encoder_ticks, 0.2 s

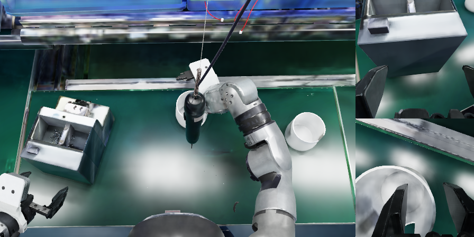R joints -76 -23 32 40 79 76 -30, 388 -62 52, 39 16 -91, 36 -93 -1, 39. L joints 18 39 69 -48 -16 73 -81, 166 269 140, 74 -33 -59, -39 -92 3, 81. Camera 15 1 868, 37 0 -93, -1 -100 0
1185,1783,2408,2507,2946,2911,1704,39,2249,2494,2836,1500,1870,2883,1130,81

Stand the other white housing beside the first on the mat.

1189,1782,2416,2515,2936,2904,1714,40,2249,2494,2836,1500,1870,2883,1130,81
